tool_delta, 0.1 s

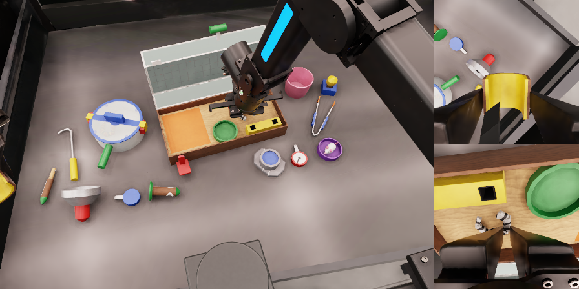R 61 670 464, -8 94 33, -98 -1 -19, 8. L -343 448 179, 12 99 -12, -69 -1 -73, 50. Camera 713, 0 88 48, 100 0 0

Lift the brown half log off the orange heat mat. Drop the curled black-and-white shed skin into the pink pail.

R502499502500500500492 L500500500500500500457
